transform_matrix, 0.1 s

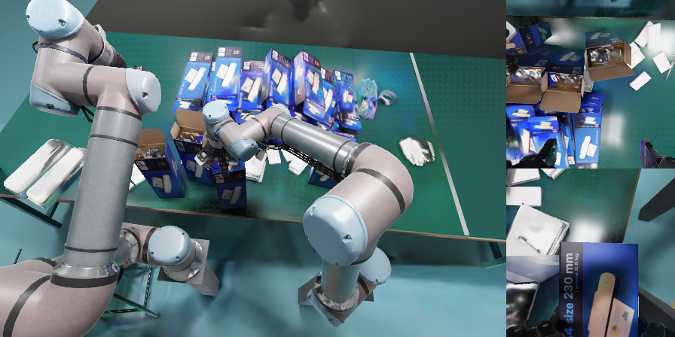R 331 188 339, 0 -1 -100, -97 -24 0, 72. L 370 435 688, 46 4 -89, -1 100 3, 87. Camera -194 46 1226, 51 3 -86, 9 -100 2
right matrix: 0.242 -0.970 0.001 0.331 -0.970 -0.242 -0.006 0.188 0.006 0.000 -1.000 0.339; gripper: 0.072
left matrix: -0.890 -0.010 0.457 0.370 0.007 0.999 0.036 0.435 -0.457 0.035 -0.889 0.688; gripper: 0.087

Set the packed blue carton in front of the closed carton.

right matrix: 0.242 -0.970 0.004 0.314 -0.970 -0.242 -0.003 0.174 0.004 -0.003 -1.000 0.373; gripper: 0.050
